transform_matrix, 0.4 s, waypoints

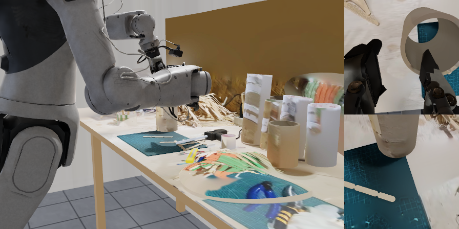R 432 37 125, 25 88 -41, 96 -28 -1, 121. L 460 217 190, 32 -4 -95, -11 -99 0, 36. Camera -192 -1137 341, 45 88 -19, 89 -46 -2
right matrix: 0.124 0.960 0.250 0.432 0.388 -0.278 0.879 0.037 0.914 -0.012 -0.407 0.125; gripper: 0.121
left matrix: 0.943 -0.105 0.317 0.460 -0.099 -0.994 -0.037 0.217 0.319 0.003 -0.948 0.190; gripper: 0.036

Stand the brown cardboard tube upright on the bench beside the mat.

right matrix: 0.026 0.995 0.097 0.448 0.254 -0.100 0.962 0.138 0.967 0.000 -0.255 0.090
left matrix: 0.943 -0.105 0.315 0.459 -0.099 -0.994 -0.035 0.218 0.317 0.002 -0.949 0.150; gripper: 0.035
